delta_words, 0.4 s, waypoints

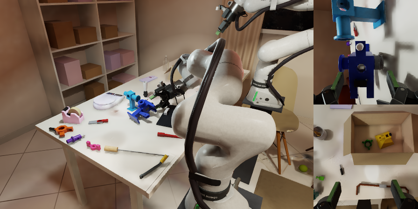R 438 236 1477, -41 87 29, 57 -1 82, 86. L -28 574 1070, -85 35 -40, 27 93 25, 75. Camera 642, 0 48 88, 100 1 0

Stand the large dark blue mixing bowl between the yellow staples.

L left 32 down 4 near 14 cw 1 open 1
